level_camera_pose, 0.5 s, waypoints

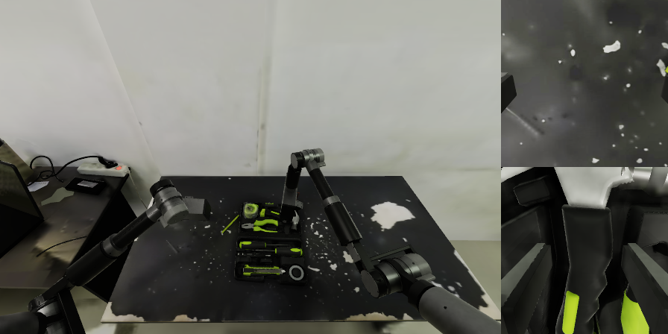R 144 731 495, 0 100 0, -22 0 -98, 38. L -199 656 428, 1 94 34, 100 1 -3, 78. Base. Camera 774, 1 69 73, 100 -1 0
R536683374500600500478500402038 L450664357501594534600501497078 B500500500

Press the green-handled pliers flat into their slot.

R540661373501600500478501402042
